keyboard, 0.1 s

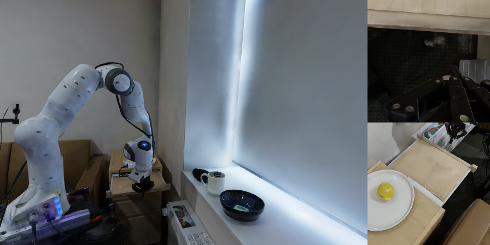R -223 555 990, -10 94 32, 94 -2 34, 0. Camera 568, 0 13 99, 100 -2 0

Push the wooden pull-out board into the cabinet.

> a2 f1 w2 x1
